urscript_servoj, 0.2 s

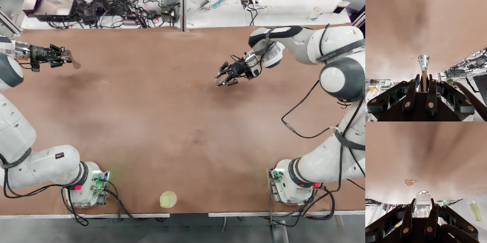R joints 9 28 8 -116 64 120 42, 493 -180 118, -26 79 -56, -95 -31 0, 44. L joints 18 35 14 -95 -62 98 -40, 622 658 164, 21 -79 -58, 98 21 7, 29. Camera -84 22 1047, 34 0 -94, -1 -100 0
servoj([0.1521, 0.4880, 0.1454, -2.0159, 1.1117, 2.0931, 0.7344]) # right
rq_move(124) # right
servoj([0.3145, 0.6178, 0.2474, -1.6635, -1.0800, 1.7051, -0.6956]) # left
rq_move(169) # left

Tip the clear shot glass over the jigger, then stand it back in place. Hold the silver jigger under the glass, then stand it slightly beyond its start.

servoj([0.1462, 0.5999, 0.1288, -1.9560, 1.0760, 2.0891, 0.6737]) # right
rq_move(242) # right
servoj([0.4373, 0.8691, 0.2514, -1.3128, -1.0399, 1.5513, -0.7334]) # left
rq_move(255) # left
